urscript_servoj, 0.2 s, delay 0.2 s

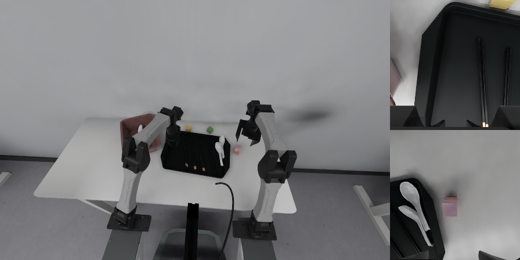R joints 3 121 122 -81 2 21, 401 -271 166, 17 -2 -98, -31 -95 -4, 74. L joints -21 130 121 -74 -2 -25, 396 131 99, 12 -1 -99, 7 -100 2, 30. Camera -100 -10 883, 62 2 -78, 6 -100 2
servoj([0.0461, 2.1139, 2.1207, -1.4076, 0.0298, 0.3582]) # right
rq_move(0) # right
servoj([-0.3696, 2.2684, 2.1153, -1.2982, -0.0397, -0.4438]) # left
rq_move(150) # left

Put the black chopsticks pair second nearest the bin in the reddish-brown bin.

rq_move(1) # right
servoj([-0.4982, 2.2976, 2.1377, -1.2839, -0.0987, -0.6737]) # left
rq_move(147) # left
